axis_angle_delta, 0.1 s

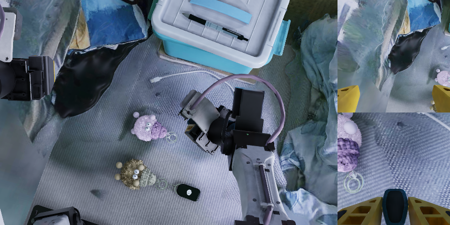R 312 -22 44, 20 57 -79, 94 -35 -2, 24. L 255 285 318, 47 13 -87, 25 -97 0, 74. Camera 114 -18 954, 22 7 -97, 30 -96 0

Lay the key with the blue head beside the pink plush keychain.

right position: -3.8 0.9 -0.1; rotation: 0.66 -0.23 0.71 25.7; gripper: 1.4
left position: 0.0 0.0 0.0; gripper: 7.4
